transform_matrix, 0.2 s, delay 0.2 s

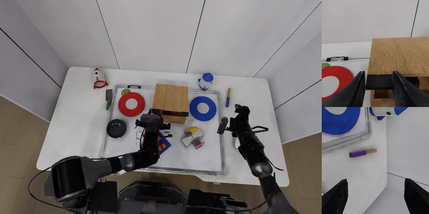R 377 -333 166, 81 -6 -58, 58 -3 81, 64. L 350 22 163, 94 -1 -34, -2 -100 -3, 30. Camera 63 -20 876, 40 2 -92, 9 -100 1
right matrix: 0.072 0.581 0.810 0.377 0.997 -0.034 -0.064 -0.333 -0.010 0.813 -0.582 0.166; gripper: 0.064
left matrix: 0.335 -0.018 0.942 0.350 -0.034 -0.999 -0.007 0.022 0.942 -0.030 -0.335 0.163; gripper: 0.030

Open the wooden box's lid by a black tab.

right matrix: 0.295 0.665 0.686 0.319 0.909 -0.417 0.014 -0.312 0.295 0.619 -0.728 0.165; gripper: 0.063
left matrix: 0.280 -0.020 0.960 0.387 -0.016 -1.000 -0.016 0.020 0.960 -0.011 -0.281 0.230; gripper: 0.024
